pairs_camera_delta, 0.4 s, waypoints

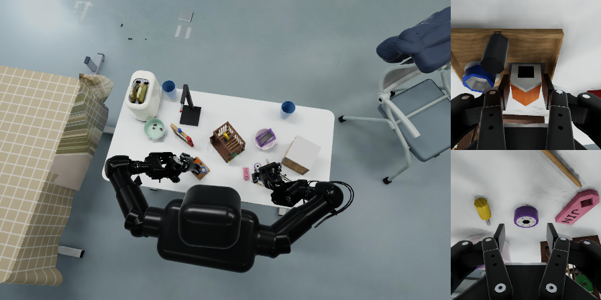R 181 100 1423, -20 -29 94, -93 34 -9, 54. L -150 67 1464, 31 -2 95, -69 -69 21, 40. Camera 1444, -1 -28 -96

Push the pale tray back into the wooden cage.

R: position x=+0 y=+0 z=+0 grip=+1 | L: position x=+0 y=-3 z=-11 rotation rx=+0.1 ry=+0.1 rz=-0.1 grip=-1
